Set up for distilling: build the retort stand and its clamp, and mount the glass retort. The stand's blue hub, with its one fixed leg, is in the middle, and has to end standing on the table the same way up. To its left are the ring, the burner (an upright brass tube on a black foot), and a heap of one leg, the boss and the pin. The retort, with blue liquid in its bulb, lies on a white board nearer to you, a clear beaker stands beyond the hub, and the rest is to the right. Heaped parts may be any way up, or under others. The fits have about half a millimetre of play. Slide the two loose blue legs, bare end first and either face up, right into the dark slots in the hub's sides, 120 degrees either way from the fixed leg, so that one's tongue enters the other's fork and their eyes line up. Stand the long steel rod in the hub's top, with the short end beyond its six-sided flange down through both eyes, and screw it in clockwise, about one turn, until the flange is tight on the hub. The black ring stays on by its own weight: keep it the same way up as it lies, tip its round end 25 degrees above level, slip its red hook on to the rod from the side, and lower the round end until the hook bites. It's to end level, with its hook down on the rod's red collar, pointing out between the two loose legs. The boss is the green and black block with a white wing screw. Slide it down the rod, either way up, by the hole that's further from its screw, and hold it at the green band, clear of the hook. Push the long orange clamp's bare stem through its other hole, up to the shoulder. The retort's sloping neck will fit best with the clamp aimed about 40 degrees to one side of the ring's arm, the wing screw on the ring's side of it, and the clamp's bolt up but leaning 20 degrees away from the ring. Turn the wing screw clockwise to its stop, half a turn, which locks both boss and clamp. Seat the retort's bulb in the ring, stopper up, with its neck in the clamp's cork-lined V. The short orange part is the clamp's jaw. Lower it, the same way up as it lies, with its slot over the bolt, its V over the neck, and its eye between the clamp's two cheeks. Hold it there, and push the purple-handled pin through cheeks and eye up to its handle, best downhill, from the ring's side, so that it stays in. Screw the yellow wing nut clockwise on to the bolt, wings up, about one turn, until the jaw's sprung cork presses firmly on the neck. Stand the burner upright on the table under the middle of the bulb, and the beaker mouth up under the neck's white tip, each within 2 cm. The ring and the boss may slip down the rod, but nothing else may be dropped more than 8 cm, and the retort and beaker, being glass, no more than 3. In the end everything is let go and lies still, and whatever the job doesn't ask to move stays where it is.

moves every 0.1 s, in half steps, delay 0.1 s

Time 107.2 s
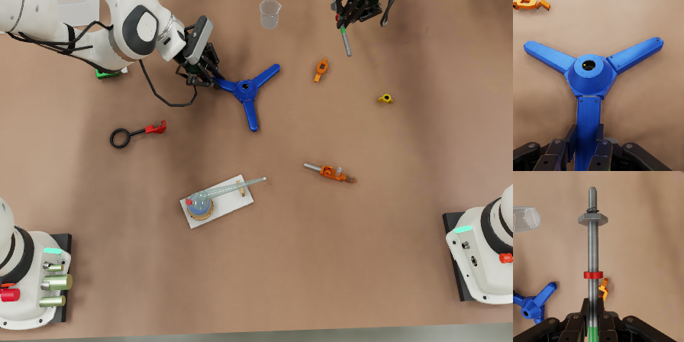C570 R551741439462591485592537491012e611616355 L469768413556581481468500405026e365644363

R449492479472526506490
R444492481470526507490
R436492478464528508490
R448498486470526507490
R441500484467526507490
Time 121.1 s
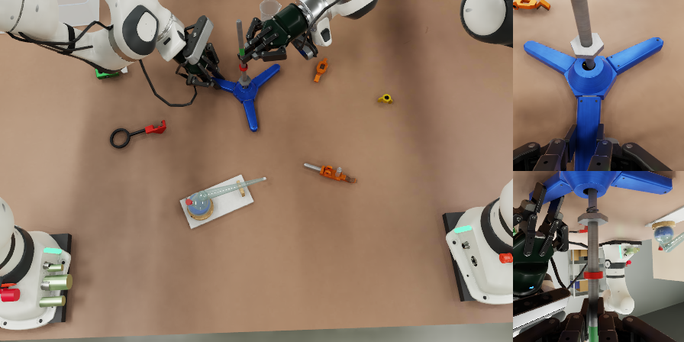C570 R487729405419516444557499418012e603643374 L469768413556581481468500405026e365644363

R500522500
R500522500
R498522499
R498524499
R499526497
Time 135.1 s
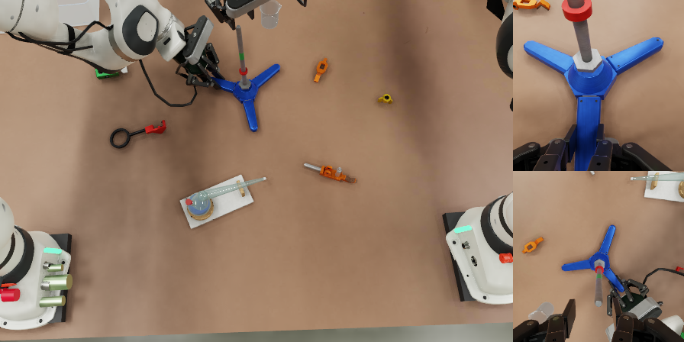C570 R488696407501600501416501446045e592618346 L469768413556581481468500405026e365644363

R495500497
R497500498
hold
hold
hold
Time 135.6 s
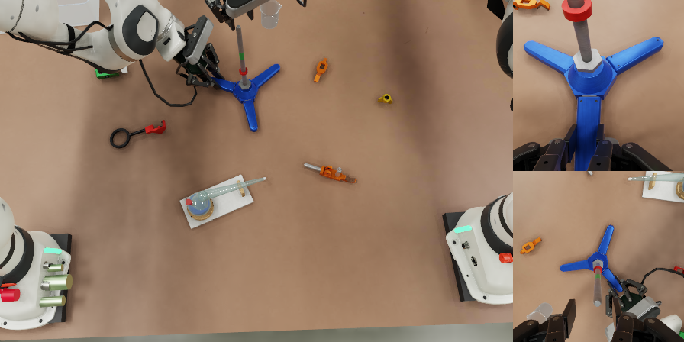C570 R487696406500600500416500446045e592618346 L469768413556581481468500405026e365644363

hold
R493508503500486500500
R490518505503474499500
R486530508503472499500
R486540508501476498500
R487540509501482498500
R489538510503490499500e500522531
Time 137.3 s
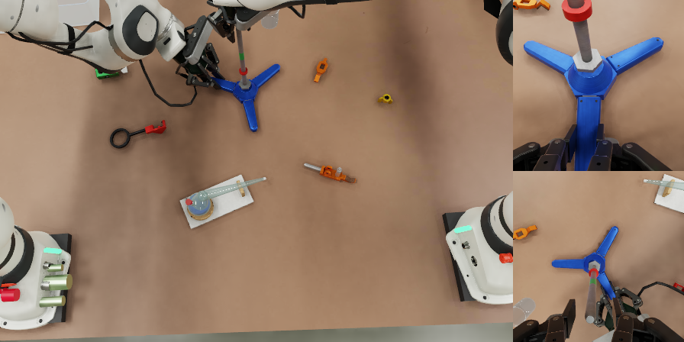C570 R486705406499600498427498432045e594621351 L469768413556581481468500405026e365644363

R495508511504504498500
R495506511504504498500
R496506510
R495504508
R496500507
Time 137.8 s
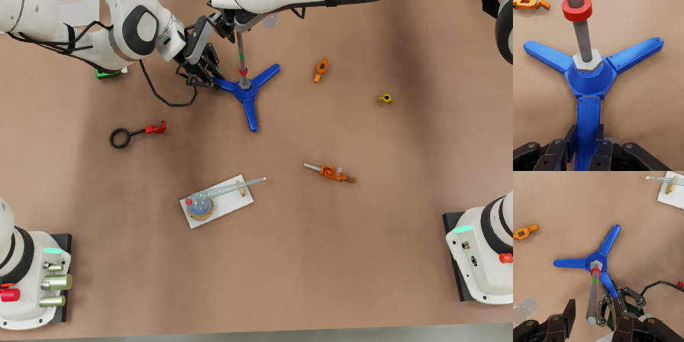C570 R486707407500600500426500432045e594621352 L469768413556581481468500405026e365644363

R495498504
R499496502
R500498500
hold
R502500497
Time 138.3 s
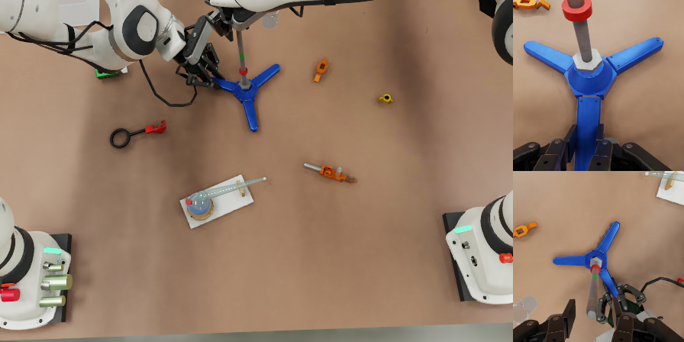C570 R485707408499600500426500433045e593622353 L469768413556581481468500405026e365644363

R502500497
hold
hold
R500500500501500498460
R500500500501500498460
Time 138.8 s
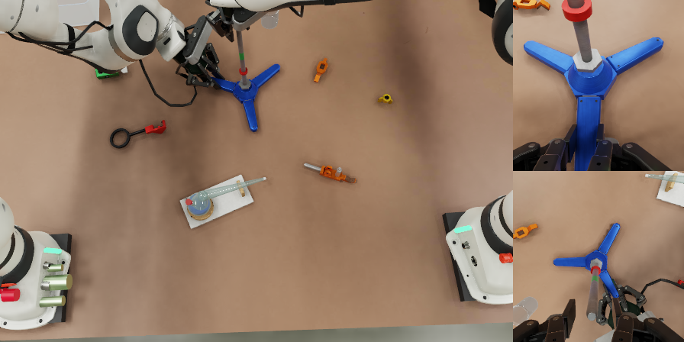C570 R485707407500600500426500433043e593622353 L469768413556581481468500405026e365644363

R500500500502500501460
R500500500502500501469
R501500503502500501480
R501500503502500501488
R501500503502500501488
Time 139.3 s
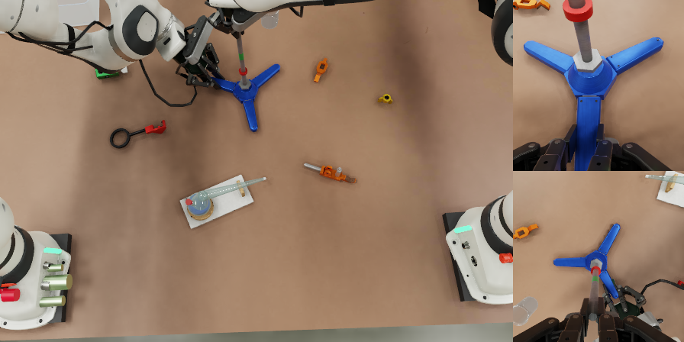C570 R485706407500600500426500433013e593622353 L469768413556581481468500405026e365644363

R501500503502500501488
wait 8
R505500496
R509500494
R513500491
R515500491
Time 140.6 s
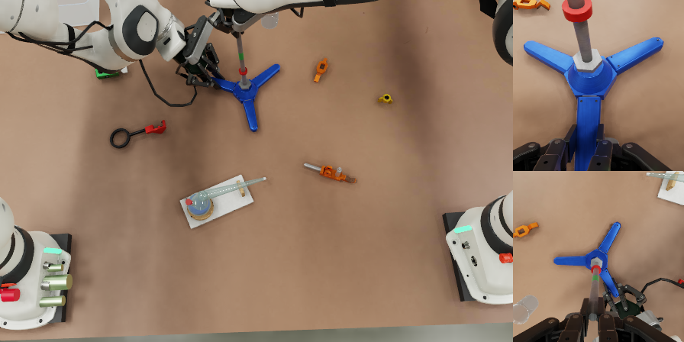C570 R485706407500600501426501433013e593622352 L469768413556581481468500405026e365644363

R514500492498548499490e509494501
R513502491496594500490e500496496
R513502491496630500490
R509502489496646500490
R506502487496652500490
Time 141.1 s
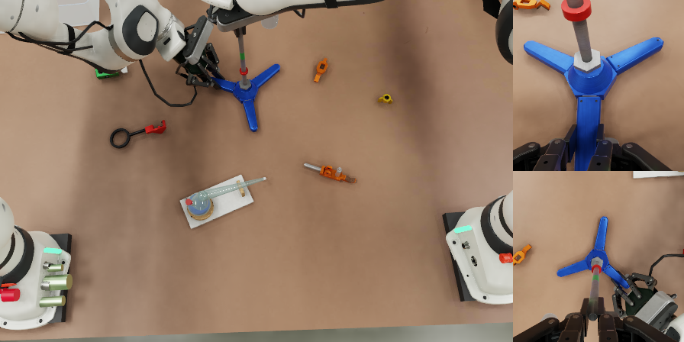C570 R486707408499600502404500471013e593621351 L469768413556581481468500405026e365644363

R501502487494656501490
R499502487493656503490
R496502488493656503490
R491502487493656503490
R490502486492658505490
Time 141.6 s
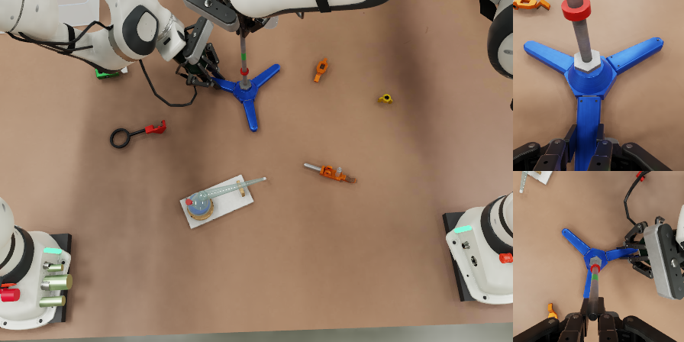C570 R488707409500600504423498564013e591620348 L469768413556581481468500405026e365644363

R490502486492658505490
R490502486492656505490
R487502487492656505490
R486502489493656503490
R486502491493656503490
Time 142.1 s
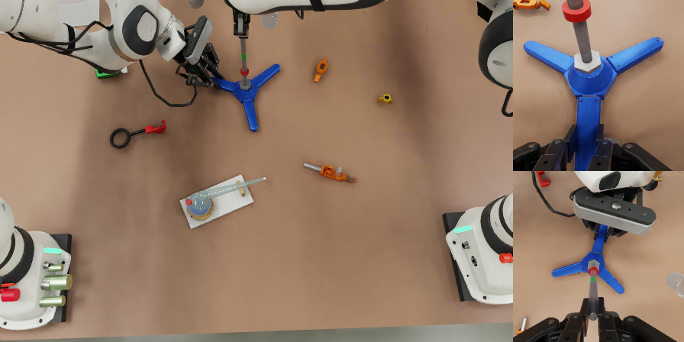C570 R489707409500600503504497600013e589620345 L469768413556581481468500405026e365644363

R488502490494656501490
R489502491494656501490
R490502489494656501490
R493502489494656501490
R496502488494656501490
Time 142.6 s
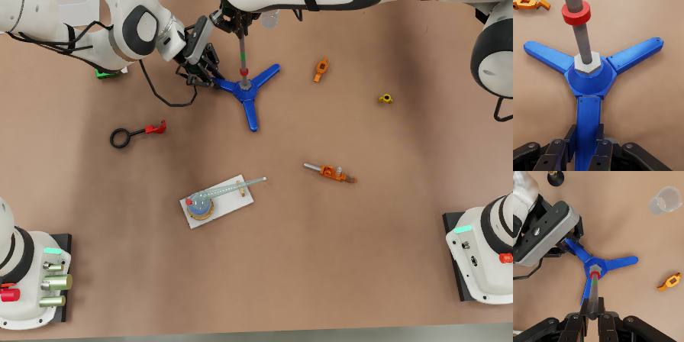C570 R489707409500600503591499541013e587619343 L469768413556581481468500405026e365644363

R497502486495656504490
R500504486496656502490
R500504486495656504490
R498504485495656504490
R498504485495656504490
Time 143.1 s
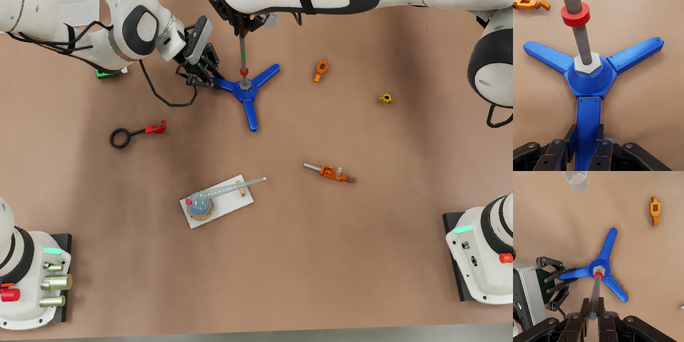C570 R489708409500600503583501445013e586618339 L469768413556581481468500405026e365644363

R496504483495656504490
R498504485495656504490
R495504485497656505490
R495502485495610504490
R494502487496564502490
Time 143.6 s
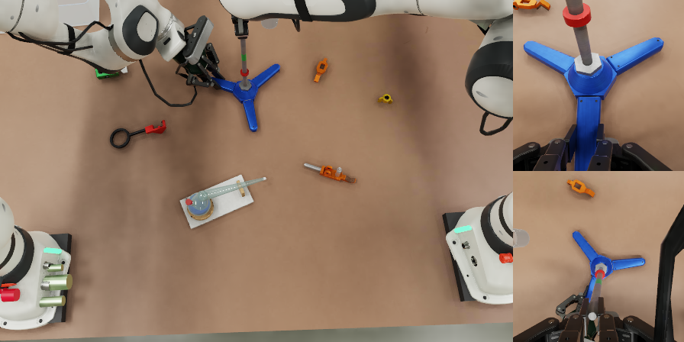C570 R489708408501600502500502400013e585617336 L469768413556581481468500405026e365644363

R491502487496528502490
R490502489496514502490
R490502489496506502490
R490502489
R490502489
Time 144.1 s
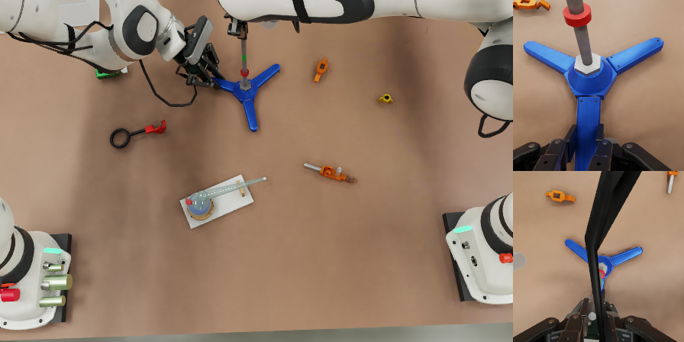C570 R489708407501600502481502402013e584617335 L469768413556581481468500405026e365644363

R491502487
R493502489
R495502490
R495502492
R497502493
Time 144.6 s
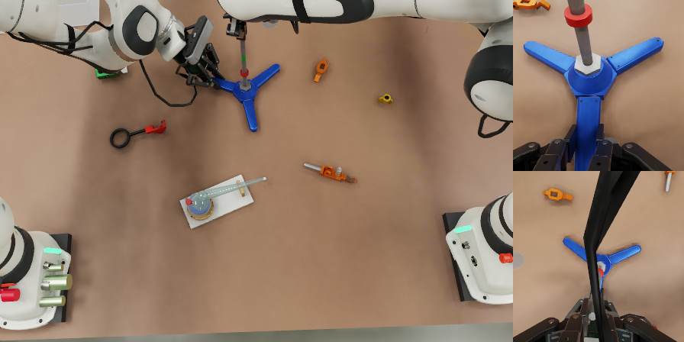C570 R488708407500600502480502402013e584617335 L469768413556581481468500405026e365644363

R499502494
hold
hold
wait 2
R501500498498500499514
R501500498498500499514
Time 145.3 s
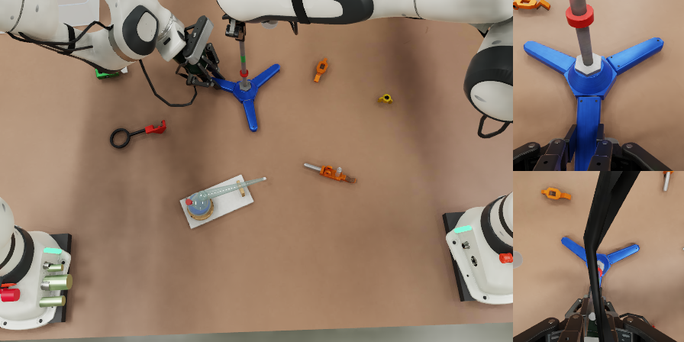C570 R487708406500600501480501402013e584617335 L469768413556581481468500405026e365644363

R501500498498500499514
hold
hold
hold
hold
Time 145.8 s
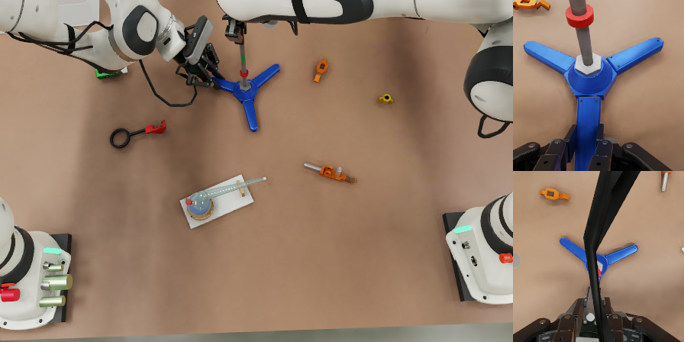C570 R487708406500600500480500402027e584617335 L469768413556581481468500405026e365644363

hold
R500500504
R500500504
R500502504
R500502504502458501500
R501502503502416501500
R502502504502386501500
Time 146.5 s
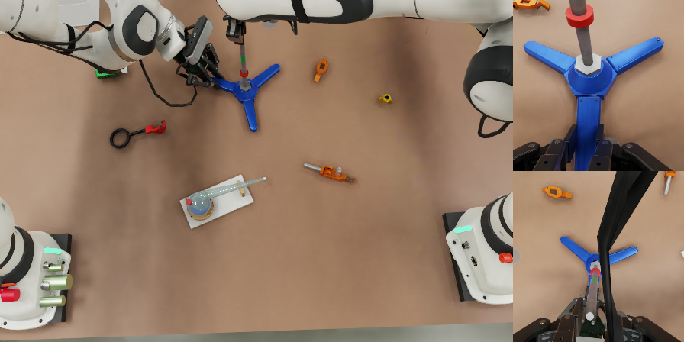C570 R487708405500600500490500400027e584617335 L469768413556581481468500405026e365644363

R505500508503372499500
R506500509504366498500
R506500506504362498500
R504500505504362498500
R504502505506360499500
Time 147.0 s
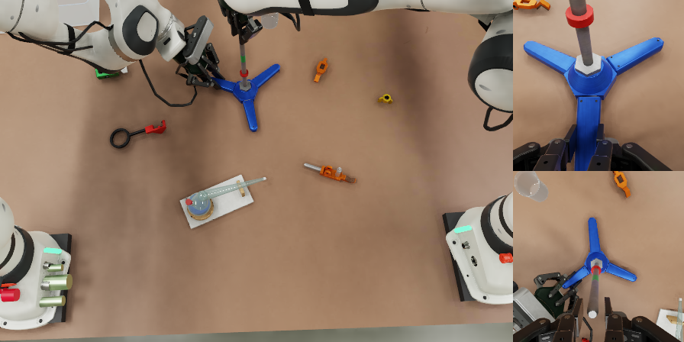C570 R488708406499600499559500419027e586617338 L469768413556581481468500405026e365644363

R503502507506360499500
R503502507507360497500
R503502507505360496500
R503502507505360496500
R503502507504360498500
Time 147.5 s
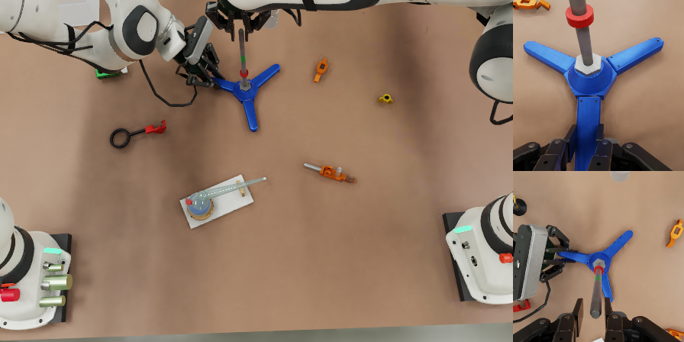C570 R488708406499600499600502505027e587619341 L469768413556581481468500405026e365644363

R503502507506360499500
R504502509506360499500
R505502508506360499500
R503502507507402497500
R503502507505442496500
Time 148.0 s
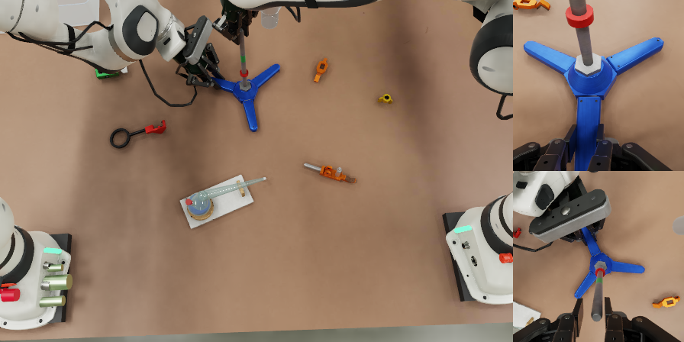C570 R487708407498600498560503580027e587620345 L469768413556581481468500405026e365644363

R501502506505472496500
R501502506505486496500
R500502507507492497474
R502500508507496497473
R501500506506498499477
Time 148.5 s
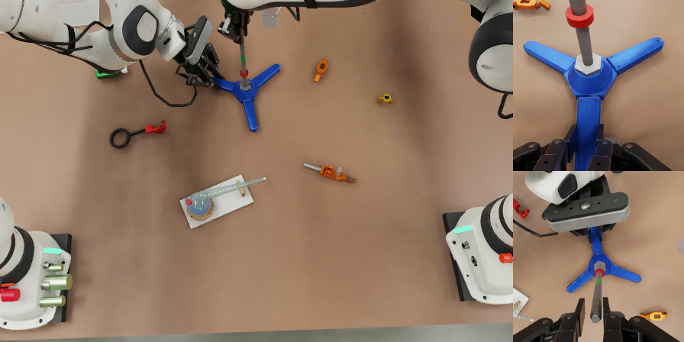C570 R487708407499600498546502589023e587621345 L469768413556581481468500405026e365644363

R501500503503500499487
R501500503503500499488
R501500503502500501488
R502500504
R502500504
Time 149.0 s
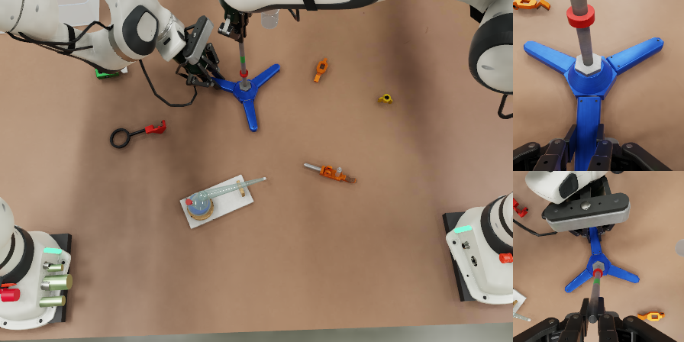C570 R487708408500600499544500590013e587621345 L469768413556581481468500405026e365644363

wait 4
R500500500502538501490
R498500499500574500490
R499502497500604500490
R500502496500618500490
R500502493499628502490
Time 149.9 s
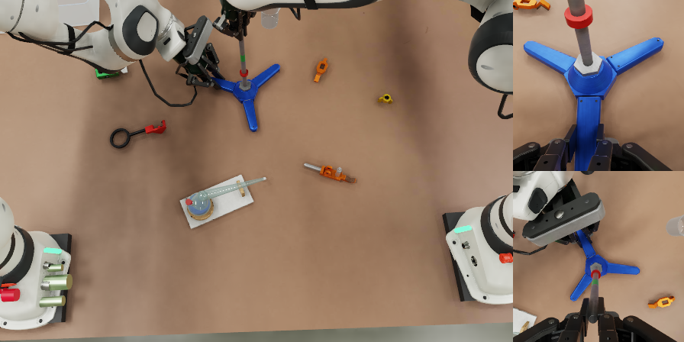C570 R488708409500600501572499570013e587621345 L469768413556581481468500405026e365644363

R501502491498636503490
R502502489498642503490
R501502487498644503490
R501502487498644503490
R501502487497644505490
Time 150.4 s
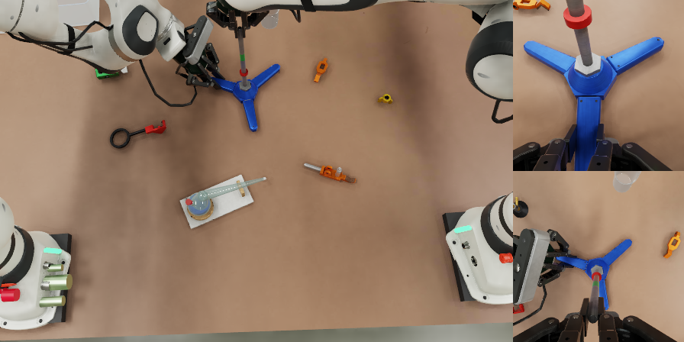C570 R488708409501600502600499493013e586620342 L469768413556580481468500405026e365644363

R501502487497646505490
R502502485496646507490
R501502484496646507490
R498502485496646507490
R495502485496646507490
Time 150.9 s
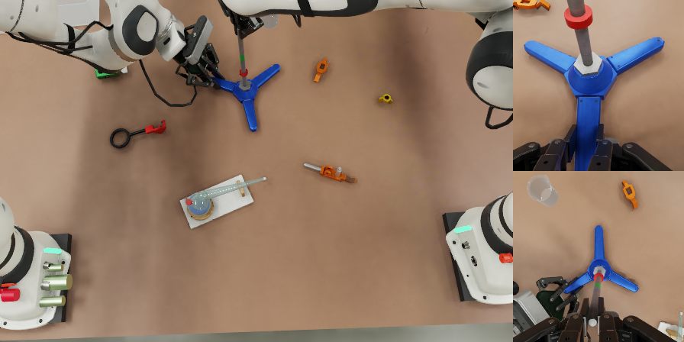C570 R489708408502600503558501419013e585618339 L469768413556580481468500405026e365644363

R492502486497648508490
R491502487497606508490
R490502489497566508490
R491502492497534508490
R493502493497520508490
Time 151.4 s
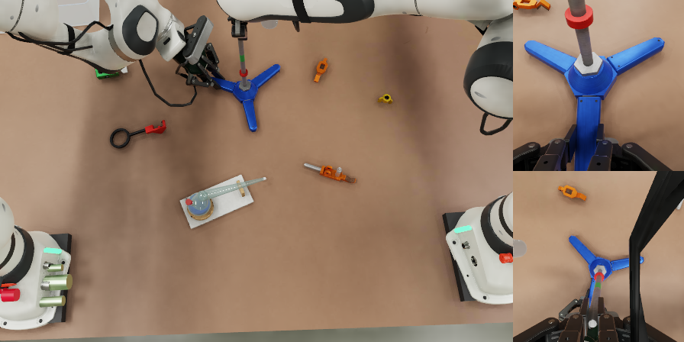C570 R489708407503600502496502400013e584617336 L469768413556580481468500405026e365644363

R493502493496514507490
R491502492496512507490
R491502492497508505490
R493502493
R493502493
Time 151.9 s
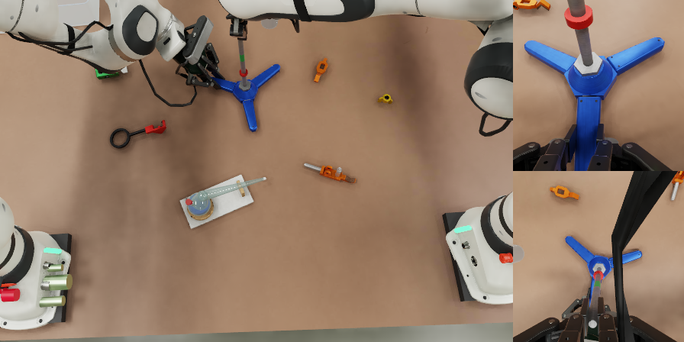C570 R488708407501600501489501401013e584617336 L469768413556580481468500405026e365644363

R494502494
R494502494
R496502495
R496500495
R498500496
R497500498
R497500498
R497500498
R497500498
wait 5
R498500499500498500520
R498500499500498500520
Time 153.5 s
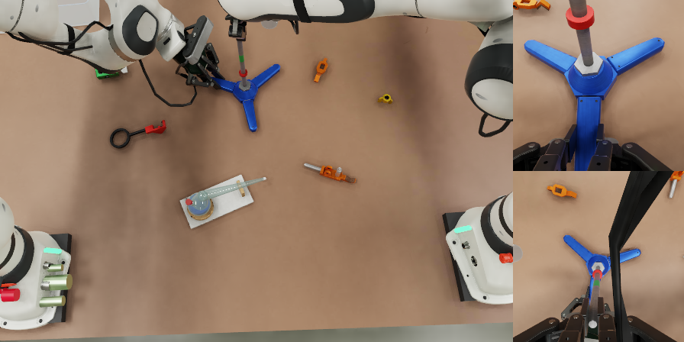C570 R488708406500600501488501401013e584617335 L469768413556580481468500405026e365644363

R498500499500498500520
R503500499500500500517
R510500504499500497507
R512498508
R514498509
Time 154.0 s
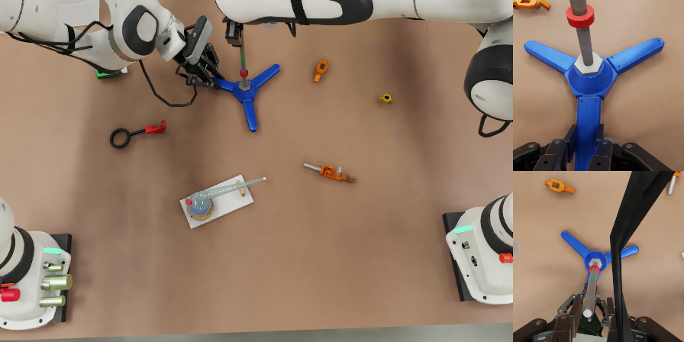C570 R486709405499600501489500401033e584617335 L469768413556580481468500405026e365644363

R512498508
R511498505
R509498501
R506498499
hold
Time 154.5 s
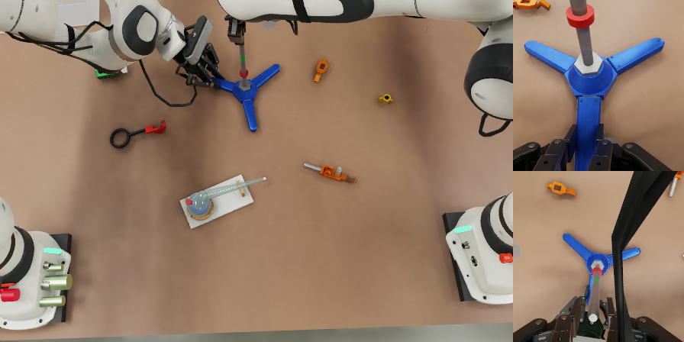C570 R487709406500600500489500401032e584617336 L469768413556580481468500405026e365644363

hold
hold
hold
hold
L501500503500500500522
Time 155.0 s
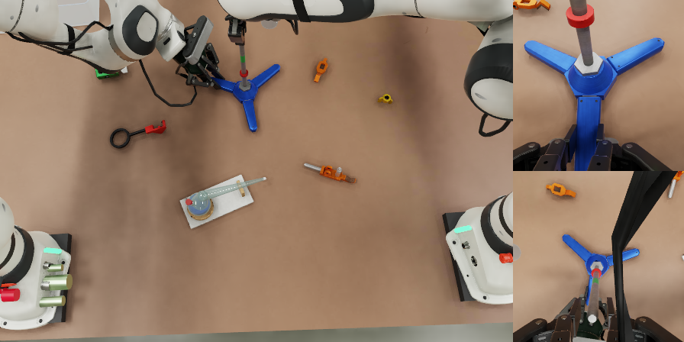C570 R488709406500600500489500401032e584617336 L469768413556580481468500405026e365644363

L501500503500500500522
L501500503500500500522
L504496509503498499514
L503494514
L504494517
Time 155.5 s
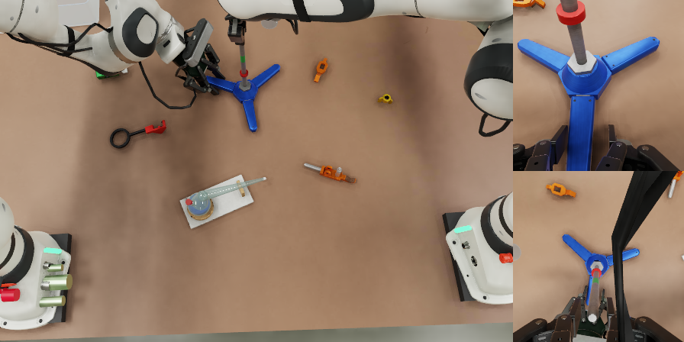C570 R487708406500600500489500401032e584617336 L469769411556580480468499405048e365644363

L504494517
L504494517
L503494514
L505494510
L506494506
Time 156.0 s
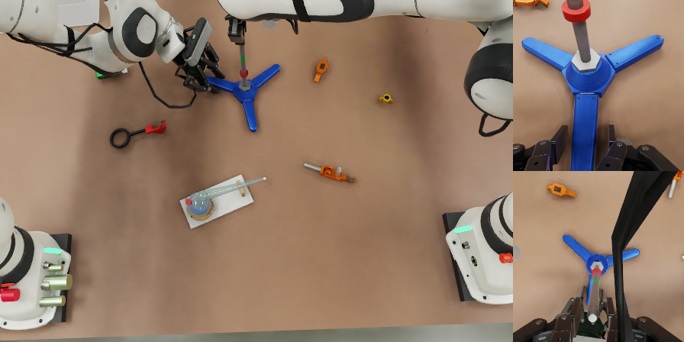C570 R487708406500600500489500401032e584617336 L469769412556581481469500405048e365644363

L507494504
R500480500 L505494503
R500462500 L506494502
R524456496507492497526 L504496500
R546456494511482493526 L504496498
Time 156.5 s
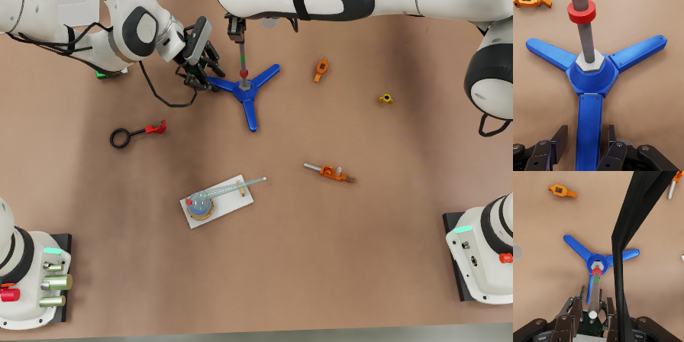C570 R487706406501600501489501401034e585616335 L469769414556581482469501405048e365644363

R575480486514478492522
R595504477513476491513
R606522475513476491500
R610532473513472491500 L496484500
R608538472513470491500 L490470501
